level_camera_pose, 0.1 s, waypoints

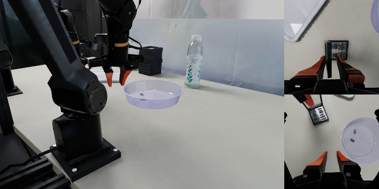R -81 183 596, -13 94 32, 91 -1 41, 33. L -249 215 762, 8 99 9, 71 1 -71, 34. Camera 289, 0 36 93, 100 0 0
R480546399487594532591499541033 L438554440508599509571501429034

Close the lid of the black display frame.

R480546399486594531591499542034 L443554437510599510570500429035
